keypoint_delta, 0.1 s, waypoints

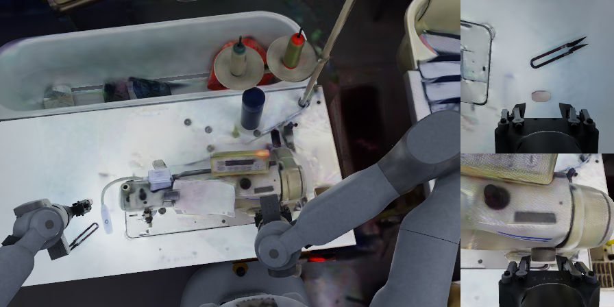R 117 1045 130, 9 93 37, 98 -14 12, 44. L -446 1099 141, -9 96 27, -94 0 -33, 60. Camera 1170, 0 96 27, 100 0 0

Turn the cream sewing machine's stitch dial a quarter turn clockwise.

R500500501506500500495501499 L502490497496499501504499504
